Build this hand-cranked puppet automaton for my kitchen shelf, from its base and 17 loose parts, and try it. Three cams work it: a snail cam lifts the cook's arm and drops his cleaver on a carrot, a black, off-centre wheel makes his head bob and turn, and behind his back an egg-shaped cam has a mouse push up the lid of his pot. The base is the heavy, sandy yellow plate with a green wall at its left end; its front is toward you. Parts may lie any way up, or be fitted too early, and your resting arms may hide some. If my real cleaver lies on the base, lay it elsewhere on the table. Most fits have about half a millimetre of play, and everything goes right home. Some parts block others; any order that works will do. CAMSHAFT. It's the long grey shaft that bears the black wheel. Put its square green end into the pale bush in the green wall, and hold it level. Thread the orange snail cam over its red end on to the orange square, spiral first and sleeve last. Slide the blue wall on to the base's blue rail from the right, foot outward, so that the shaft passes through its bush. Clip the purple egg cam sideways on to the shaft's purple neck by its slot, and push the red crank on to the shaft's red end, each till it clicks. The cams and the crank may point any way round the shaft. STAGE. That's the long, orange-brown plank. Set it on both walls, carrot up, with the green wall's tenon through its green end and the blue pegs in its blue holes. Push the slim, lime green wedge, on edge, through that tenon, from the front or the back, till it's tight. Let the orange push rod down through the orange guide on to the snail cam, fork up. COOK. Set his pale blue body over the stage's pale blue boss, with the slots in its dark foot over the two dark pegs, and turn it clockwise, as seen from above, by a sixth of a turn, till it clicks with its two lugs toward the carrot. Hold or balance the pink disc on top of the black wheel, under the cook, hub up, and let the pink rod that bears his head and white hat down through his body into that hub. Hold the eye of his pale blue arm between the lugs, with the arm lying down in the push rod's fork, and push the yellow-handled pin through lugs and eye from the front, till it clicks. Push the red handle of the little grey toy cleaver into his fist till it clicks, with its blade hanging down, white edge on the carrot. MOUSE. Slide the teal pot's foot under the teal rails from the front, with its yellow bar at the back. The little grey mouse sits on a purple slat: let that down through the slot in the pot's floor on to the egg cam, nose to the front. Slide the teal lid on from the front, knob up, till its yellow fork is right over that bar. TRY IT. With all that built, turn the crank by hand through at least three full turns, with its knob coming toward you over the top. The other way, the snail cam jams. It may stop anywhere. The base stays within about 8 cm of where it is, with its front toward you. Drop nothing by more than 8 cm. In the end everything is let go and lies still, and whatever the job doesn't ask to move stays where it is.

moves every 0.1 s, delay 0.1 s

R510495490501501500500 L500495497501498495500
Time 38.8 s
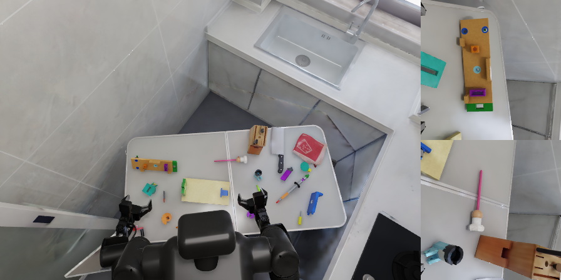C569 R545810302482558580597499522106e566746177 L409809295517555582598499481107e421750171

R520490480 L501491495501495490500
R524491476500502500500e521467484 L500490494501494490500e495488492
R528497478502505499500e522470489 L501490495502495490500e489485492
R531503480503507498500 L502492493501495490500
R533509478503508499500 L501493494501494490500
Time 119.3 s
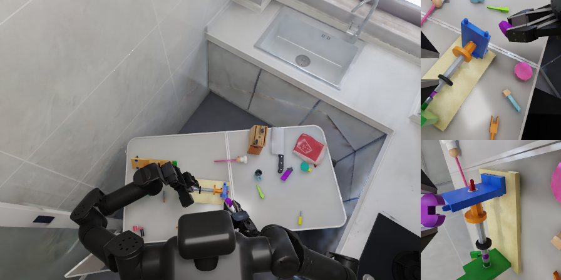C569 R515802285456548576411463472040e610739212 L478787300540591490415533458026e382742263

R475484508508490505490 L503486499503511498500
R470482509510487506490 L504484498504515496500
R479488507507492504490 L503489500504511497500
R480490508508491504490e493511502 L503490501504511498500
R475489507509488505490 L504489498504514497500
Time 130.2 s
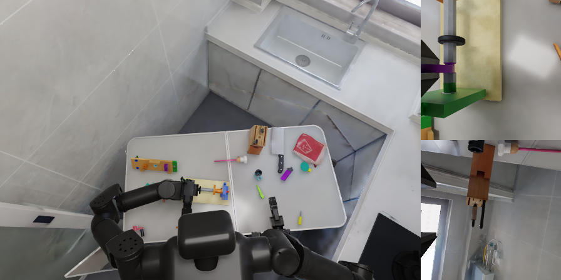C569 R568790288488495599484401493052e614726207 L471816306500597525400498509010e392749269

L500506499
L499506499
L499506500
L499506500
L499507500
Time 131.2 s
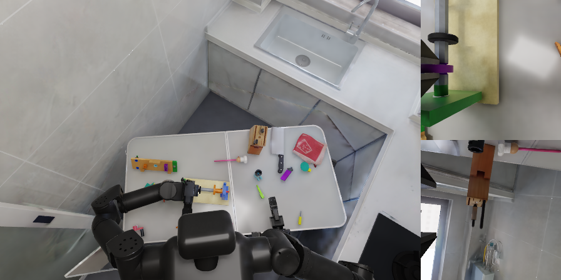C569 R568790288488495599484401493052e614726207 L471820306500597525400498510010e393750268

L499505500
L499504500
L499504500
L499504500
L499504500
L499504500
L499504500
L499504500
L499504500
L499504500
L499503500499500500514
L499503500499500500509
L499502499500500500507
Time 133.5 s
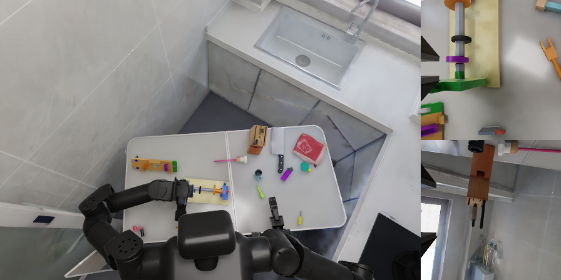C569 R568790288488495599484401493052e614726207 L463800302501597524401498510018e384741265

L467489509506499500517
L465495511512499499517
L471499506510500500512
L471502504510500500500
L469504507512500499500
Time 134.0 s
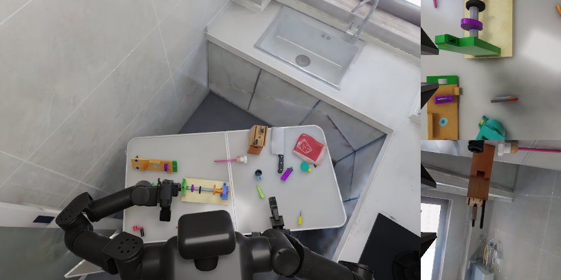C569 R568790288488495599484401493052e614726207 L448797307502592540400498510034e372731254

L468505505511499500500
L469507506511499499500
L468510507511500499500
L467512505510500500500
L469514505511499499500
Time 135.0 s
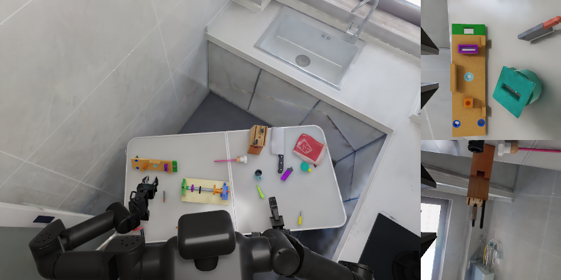C569 R568790288488495599484401493052e614726207 L417808317504565576400498507034e363719233

L474521507508500500500
L477522511508500500500
L477521510507499500500
L485518510504500500500
L491515510
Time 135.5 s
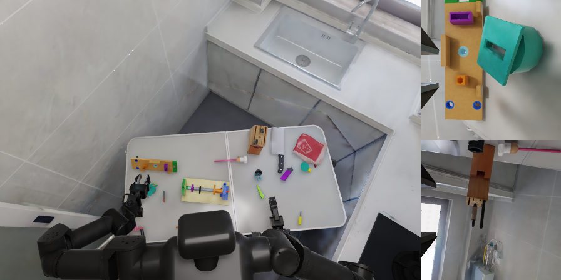C569 R568790288488495599484401493052e614726207 L406817322504555583400497507034e364724233

L495511511
L496508511
L496505509
L497504507
L497504506
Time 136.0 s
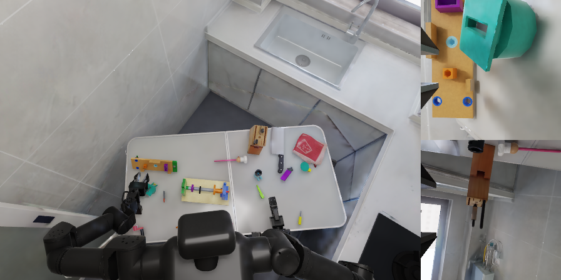C569 R568790288488495599484401493052e614726207 L404822325504555583400497507034e366728235

L498503507
L498502507
L498503506e502506498
L499502504e502505497
hold
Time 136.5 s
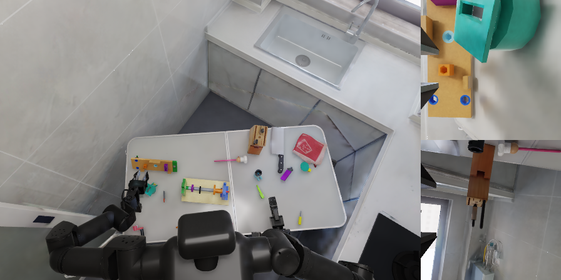C569 R568790288488495599484401493052e614726207 L403824328504555583400497507034e367730235

hold
hold
hold
L500506509499499500500
L500510515
L501509518
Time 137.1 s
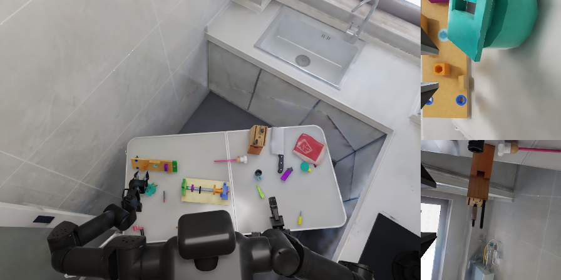C569 R568790288488495599484401493052e614726207 L403826330504556583400497506034e368732236

L500505511
L500504509
L499504509
L500504509
L500503508500499500500
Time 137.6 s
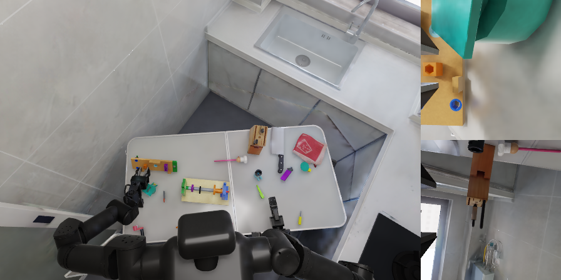C569 R568790288488495599484401493052e614726207 L403829335504556583400497506034e370736239

L500503507
L500502507
L499503507
L500502506
L500501504500499500475
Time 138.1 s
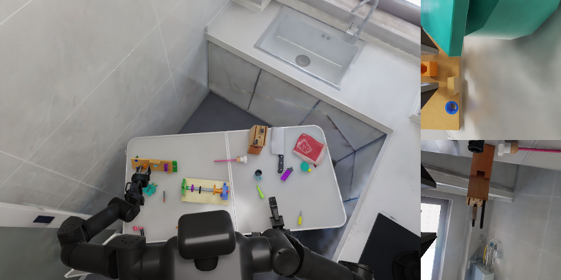C569 R568790288488495599484401493052e614726207 L403831338503556583400497506034e371738240

L500500502500500500475
L499499502500500500482
L499499501500500500491
L499499501500500500491
L499499501500500500491
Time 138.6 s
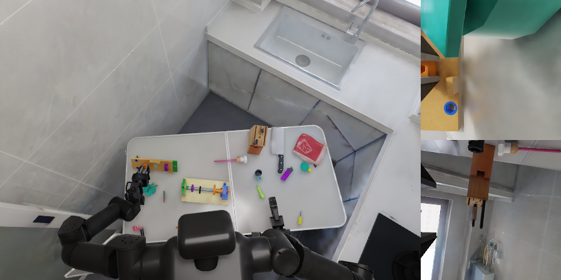C569 R568790288488495599484401493052e614726207 L404831338503557582400497506018e371738241

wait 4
L502492499495496496490
L503486498489492492490
L506483499487491491490
L508483501487492491490
L509483501487492490490
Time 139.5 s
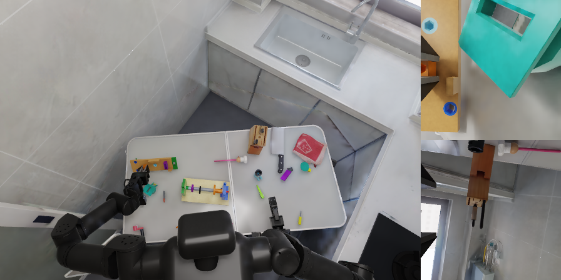C569 R568790288488495599484401493052e614726207 L405827336501572570401510492018e369733242

L509483501487491490490
L510483500487491491490
L511483499487492491490
L512483499487492491490
L512483499487491491490
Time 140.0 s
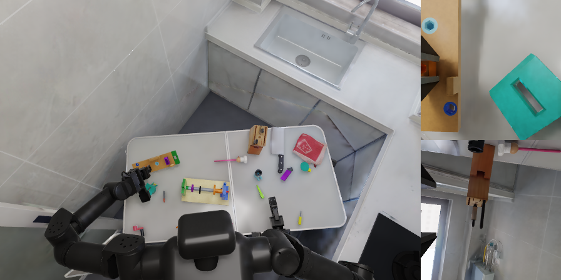C569 R568790288488495599484401493052e614726207 L410821334505587549407522472018e368730245

L514484498487491490490
L515484497487492490490
L516484496487493490490
L517484496486494490490
L517485496486494490490
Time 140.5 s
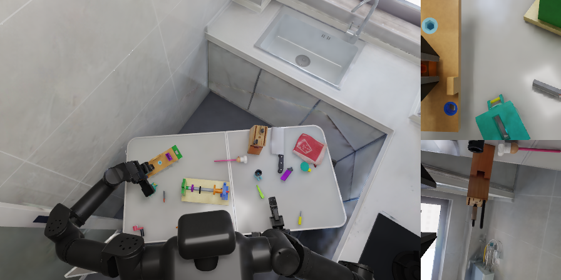C569 R568790288488495599484401493052e614726207 L417814330517595527417528452018e369729249

L518484496486493489490
L519485494486493489490
L519485494486494490490
L520486493486494490490
L521485493486494489490e507510506
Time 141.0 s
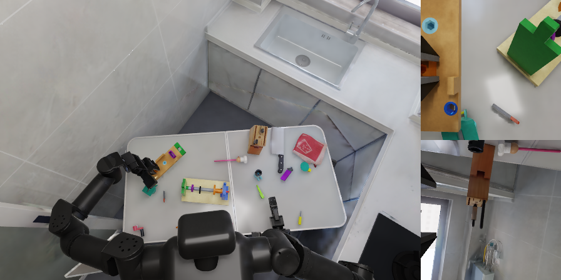C569 R568790288488495599484401493052e614726207 L427806326533594504430528435018e371731254

L521486492485493489490e507511505
L522487492485493489490
L522487491485494489490
L523487490486494489490
R488494493 L520489492488494490490
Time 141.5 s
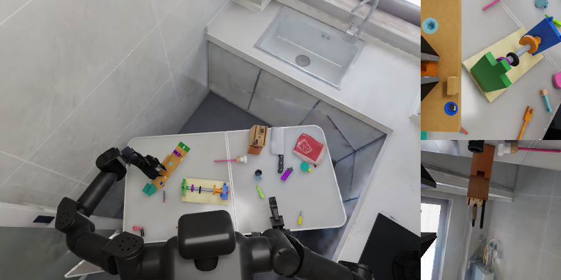C569 R568790288488495599484401493052e614726206 L438799322552584486444522420018e374735256

R476488487499500501500 L518491492489495491490
R471487483498501502500 L516492492490496492490
R469489489493499507500 L519491491488495491490
R466491494489497512500 L522489490486494489490
R465489498488496514540 L524489489486494488490
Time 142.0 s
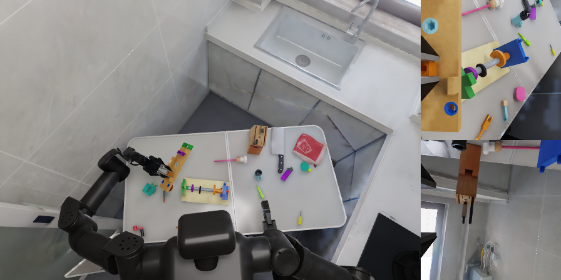C569 R554784283486502599492400501052e613726204 L447793318568569476456512411018e376737256

R466490499487496515540 L523489488486495488490
R465489502488496514529 L524489488485495488490
R465490503488495513510 L524489489485494489490
R464489505488492512500 L523490489486494489490
R464489507488490511500 L523490489486493488490e505513492
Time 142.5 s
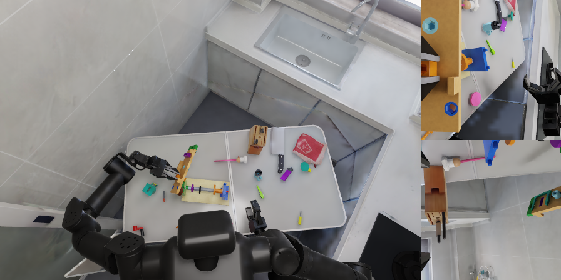C569 R536780284474521594514404525092e615724209 L458788313583546470467497406018e377741255

R465488509489488510500 L523491489485492488490e505514490
R467488510489488509500 L523491489486492488490
R468488513490487508500e507498519 L521492489486492489490
R469488514490487508500e505499518 L521492489486493489490
R473488516491486505500 L520493489486493489490
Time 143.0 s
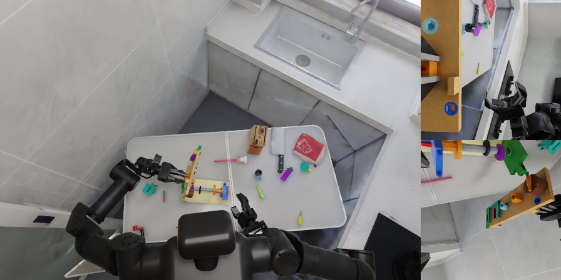C569 R519777287450536579520416551092e619722219 L469783309595521475480478405018e379746251

R474488517493485503500 L520492490486492488490
R476488519494484502500 L518493491485492488490
R478489519493484502500 L518494490485492488490
R481489521494484501500 L517495491486492489490
R484491523494484500500 L516495491486492489490
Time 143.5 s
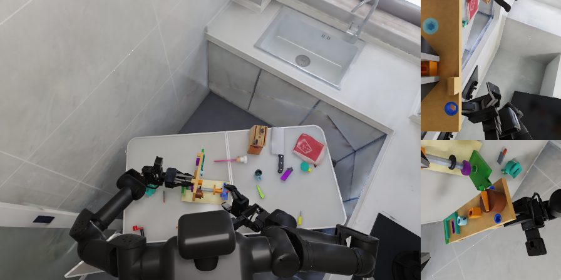C569 R506773293429546553506428569092e621724232 L477780306599496488488458410018e380750245

R488493524495485498500 L515495492486491490490
R489493525495485498500 L514496492486490491490
R490495522494484497500 L512496493486490491490
R492496523495484497500 L511496493486489491490e505510477
R493498523495485496500 L510496494486489491490e506510476
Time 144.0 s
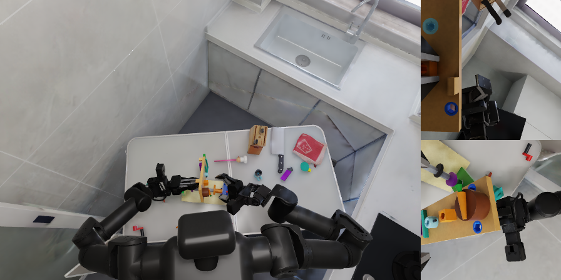C569 R501773301420555523479439576092e616734242 L483779304598481511496438422018e382754237

R494500522494485495500 L509496494485489491490
R493502519495485494500 L507497496485489491490
R493504518495485493500 L506497495486490491490
R492506512496490496500 L504497496490492493490
R491505509499495499500 L503497497494495495490
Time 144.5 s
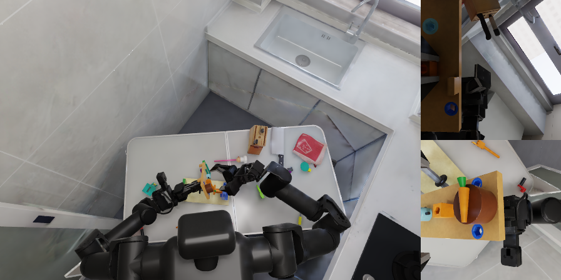C569 R498775309424565497455450574092e607746255 L486778303590473534500421438018e384757228

R493507503499497499500 L502497499496497496490
R494506502499497499500 L502497499496498497490
R495506502499497499500 L501498499497498497490
R495505502 L501497499497497497490
R495505502499498499500 L501498499497497498490
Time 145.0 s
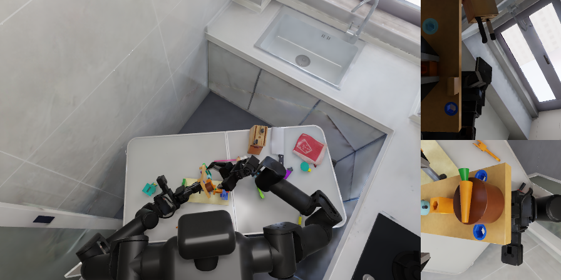C569 R495778310425566492451452573092e603749259 L486778303587472540499417444018e384757225

R495505501499498498500 L501497499497498498490
R496503502 L501497499
R498501501 L501497499
L501498500
L501498500
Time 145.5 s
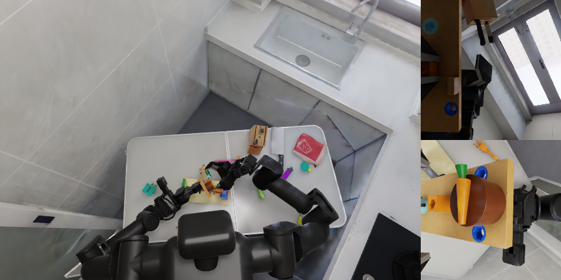C569 R494779310426567491449454572092e601751261 L487778303586472543499416446018e385758223

L501498500
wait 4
R495508499500501501500
R491514498500502502500
R490515495499502502500
R494509496
R494506498
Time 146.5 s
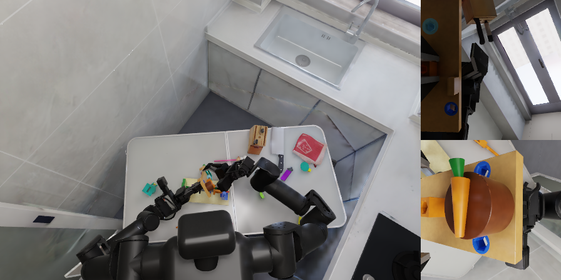C569 R491784309425566492451453573092e599753260 L487777303586472543499416446018e385758223

R494506500500501501500
R494506499
R495505499499501501500
R495504498
R495505499
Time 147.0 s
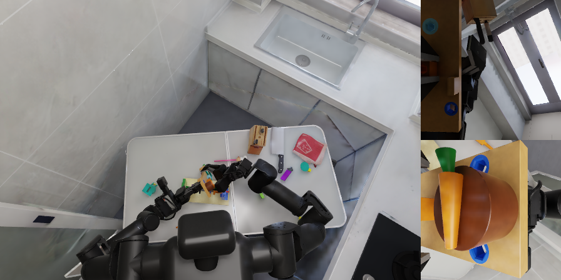C569 R488787309424565493452453574092e597754259 L487777303586472543499416446018e385758223

R495505499
R496504499
R498501500500500501472
R499500500500500501473
R499499500500500501480
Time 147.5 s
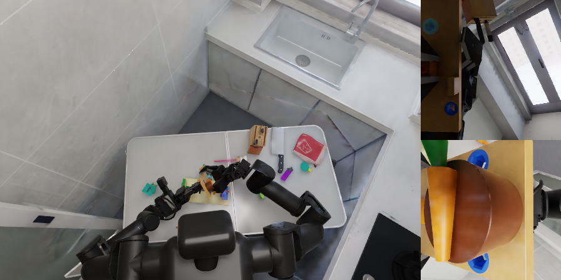C569 R487788309424565493452453574076e596755259 L487777303586472543499416446018e385758223

R499499500500500500489
R499499500500500500489
R499500499500500500489
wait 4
L500500499500500500514
L500500499500500500514
L500500500500500500512
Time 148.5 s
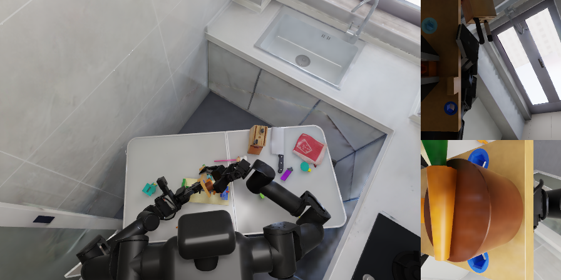C569 R487788309424565492452453575076e596755259 L487777303586471543498416446027e385758223

L499503500
L500502500
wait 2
L499501500
L499501499
L494503497
L490504495
R501494501504496500490 L479508491
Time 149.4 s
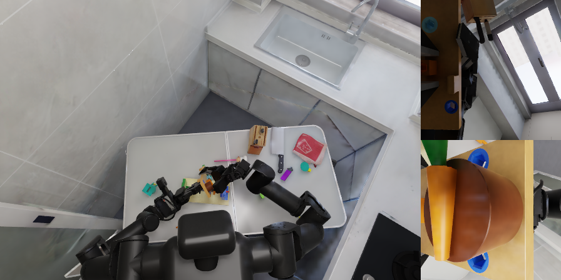C569 R487788308424565492452453574076e596755260 L485778302586471543499416446031e384756223

R501490500508491500490 L471510487
R501490501508491499490 L473511488
R502494501509490498490 L481507490505505503500
R502496499512487498490 L485503492511511505500
R502498500513486498490 L485504495513514507500
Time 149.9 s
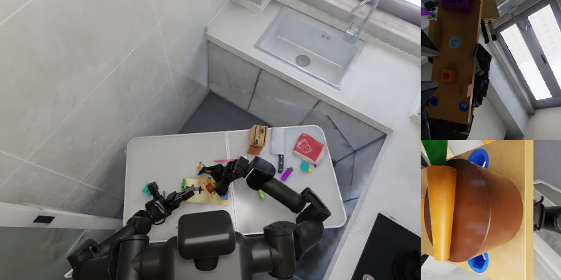C569 R487784308426567490441442556076e596754264 L474781295590471533496420440031e379751222

R502499500512486498490 L485504496514514507500
R502501500512486498490 L484506495514513506539
R501501499512486499490 L482508495513513506539
R501503499512486499490 L480510493512513507528
R501504499513486498490 L479511493513513507510
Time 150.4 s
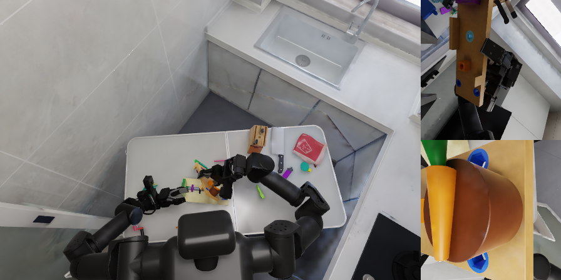C569 R487784307430571487429434525076e595751269 L466784291597477503488436424067e377749229

R500504499513486498490 L477513491513514506500e501501507
R500504499512486499490 L476513491513513506500
R500506499512486499490 L474513492513512506500
R501507499512486499490 L473514491513513506500
R500508498512486499490 L472516490513513506500
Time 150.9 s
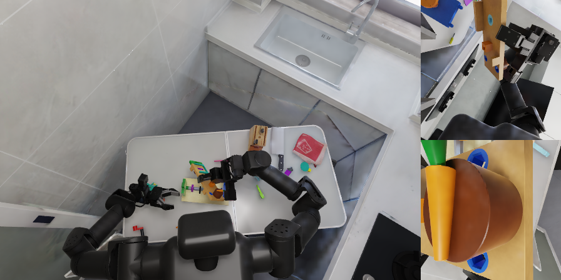C569 R488787306435575487426434490076e592750275 L454792284596491475474452416068e376748233

R501508499513486498490 L472516489513513506500
R501508498512486498490 L471517488513513506500
R500508499512486499490 L471517488513513506500
R500509499512486499490 L471517488513513506500
R500508498512486499490 L470517488513513506500
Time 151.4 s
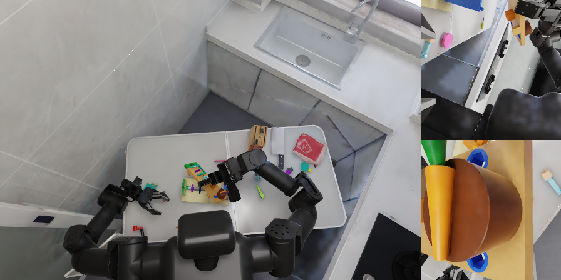C569 R488791305440579489431441457076e589750279 L439800277587510452457469415068e377748236

R500505499507492499490 L482511494507508504500
R500505499507492499490 L483511494507508504500
R501507498511488499490 L476515488511512504500e498495511
R500507498512485499490 L470518487513513505500e497493512
R500507499512486499490 L468518487512514507500
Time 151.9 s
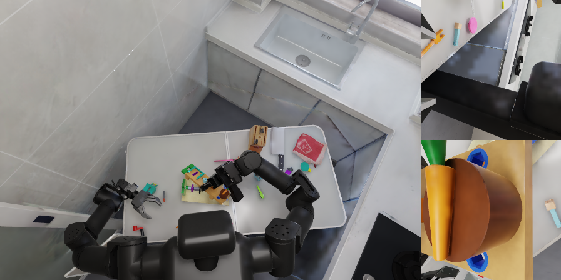C569 R489796305443582491441453434076e586750280 L427808271575527439443480420068e377748239

R499507499513486499490 L471517488512514507500
R499507498513486499490 L472517488513514506500
R499507497512486500490e505492505 L473516489513514506500
R500507497512486499490e509486507 L474516489513513506500
R503508498513485498490 L476514490513513506500e494489506
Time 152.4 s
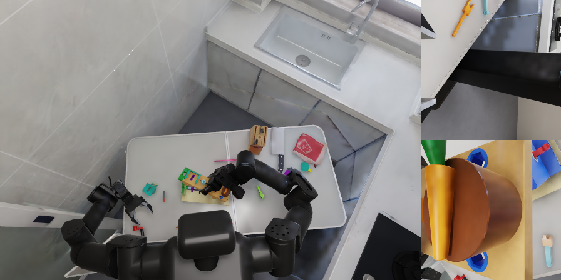C569 R489800304446584497460471413076e585749282 L414817265553550432426490434068e375745242

R501508498513485498490 L477513491513513506500e492486506
R501508498512486498490 L478512491512514507500
R501507497511486499490e509484507 L482511492512513506500
R502505498507492499490e508486506 L490506496508508503500
R503506499508492498490 L492505496507508503500
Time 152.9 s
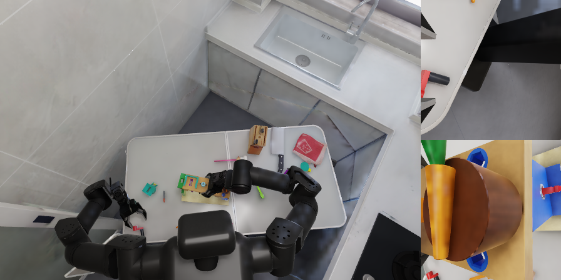C569 R489803304447585501481490402076e588744285 L404823261533568435414493449068e372740242

R502506501509490499490 L491507496508510504500e494489499
R502505498507491499490 L492505496508508503500e494489499
R502503499504496499490 L493503497508508503500
L495503497507508503500
R501501501 L497504497507508503500
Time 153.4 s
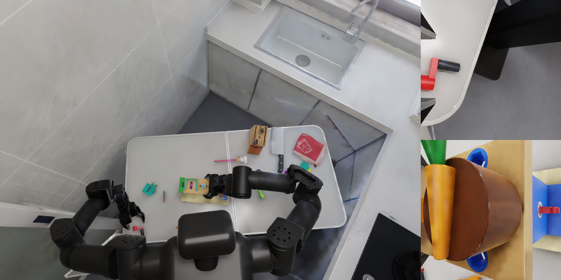C569 R489805303448585504492499400076e590741286 L401826259519579441408494462068e370736240

R502501502 L497503498505506502500
R502501502 L498503498507507503500
L497505498510510504500
L499503497508509503500
L500500498503504502500
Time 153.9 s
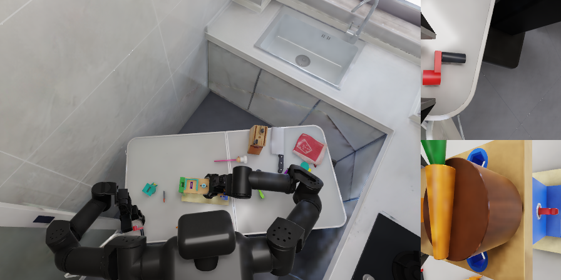C569 R489805304448585504492500400076e590740286 L399829258506587451404492475068e368733238

hold
hold
hold
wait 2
R500501499501502500490
R500504499
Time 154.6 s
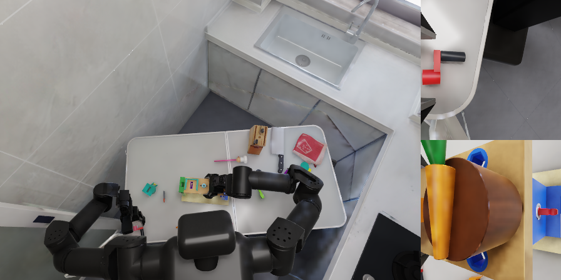C569 R489805305448585506491501400076e590741286 L399829258505587451403491475068e368732237

R500507498
R500507500
R500506499
R500506499
R500506499
